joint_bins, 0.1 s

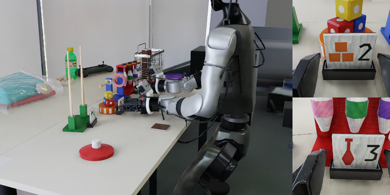R joints -22 -28 35 20 38 -16 -37, 388 -190 34, 97 -20 -11, -20 -98 2, 57. L joints -14 21 -44 4 -23 -9 46, 341 85 30, 99 5 -11, 5 -100 -2, 57. Camera -159 1178 400, 34 -90 -27, -93 -35 0

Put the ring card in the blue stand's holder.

133 125 129 119 126 129 124 176 134 133 126 114 130 133 132 215
